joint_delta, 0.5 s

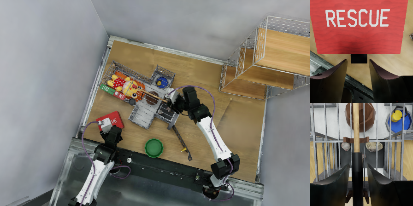R joints 36 117 104 -41 -29 -32, 374 37 144, 14 69 -71, 97 -23 -4, 34. L joints -8 32 26 -58 -24 -38, 129 335 56, 44 34 -83, 59 -81 -2, 42. Camera 172 93 1117, 19 4 -98, 23 -97 0

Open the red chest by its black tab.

R498479494506497500501 L529498492527519526494
